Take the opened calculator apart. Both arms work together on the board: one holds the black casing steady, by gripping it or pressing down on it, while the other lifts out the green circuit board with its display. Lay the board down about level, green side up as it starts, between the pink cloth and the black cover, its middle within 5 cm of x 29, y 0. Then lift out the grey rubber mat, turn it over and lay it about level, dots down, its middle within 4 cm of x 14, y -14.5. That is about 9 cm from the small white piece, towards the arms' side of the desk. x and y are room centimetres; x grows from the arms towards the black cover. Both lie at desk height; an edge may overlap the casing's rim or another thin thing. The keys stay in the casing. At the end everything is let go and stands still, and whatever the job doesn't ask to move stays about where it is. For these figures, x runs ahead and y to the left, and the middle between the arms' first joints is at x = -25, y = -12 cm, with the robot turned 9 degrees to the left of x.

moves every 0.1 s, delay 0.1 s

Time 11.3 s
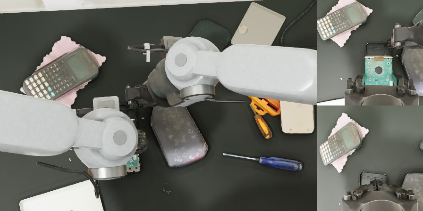C573 R484765332457590504589542518000e592650302 L478757312496597526599501511065e405635296

R555483495507489496500
R561492494509487495500 L500500500500500500490
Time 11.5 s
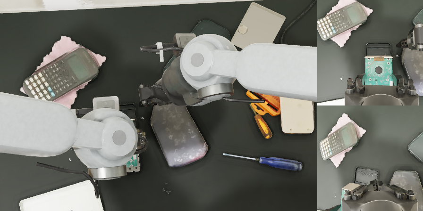C573 R494761331459591505588538528000e599646299 L478757311497597525599501511065e404636296

R564498491509488495500 L502498509501500500490
R562497490508488495500 L504496518502499500504
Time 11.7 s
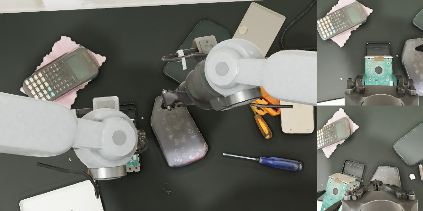C573 R507762329462592508586532539000e607642294 L478757312497597525599500511065e404636296

R551507492506490496500 L506493533505499501500
R538516495505493497500e514490488 L508490543507499501500
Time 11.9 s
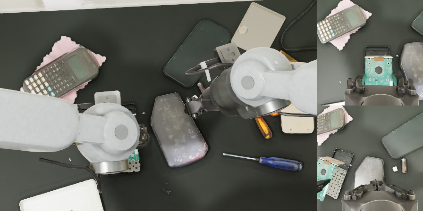C573 R518763328465593509584527548000e612640290 L480756317496596528599501512065e406635297

R518521495502497499500e500496501 L510492555508498501490e511505505
R504520497 L511495562508497501490e514509506
